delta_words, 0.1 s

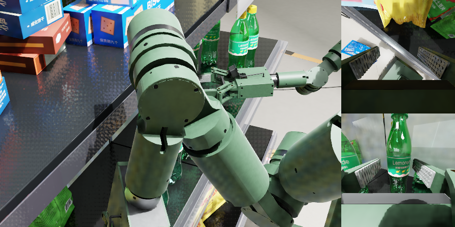R 49 560 978, -100 5 -6, -6 0 100, 74. L -75 515 340, -22 97 11, -24 -16 96, 85. Camera 685, 0 55 84, 100 0 0

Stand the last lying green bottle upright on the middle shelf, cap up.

R right 11 up 7 away 1 tipaway 0 open 2
